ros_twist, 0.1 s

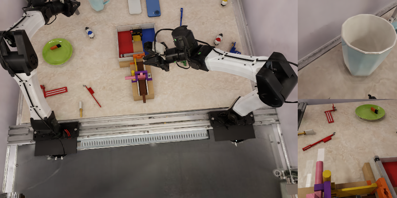R 236 -28 171, 9 90 -42, 99 -10 0, 18. L 611 297 108, 66 -56 -51, -63 -78 4, 41. Camera -143 -11 912, 28 -2 -96, -8 -100 0

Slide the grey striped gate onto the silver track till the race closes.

right_twist: {linear: {x: 0.047, y: 0.026, z: -0.059}, angular: {x: -0.16, y: -0.22, z: -0.16}}
right_gripper: {position: 0.017}
left_twist: {linear: {x: -0.042, y: -0.092, z: 0.032}, angular: {x: -0.23, y: -0.05, z: 0.31}}
left_gripper: {position: 0.030}
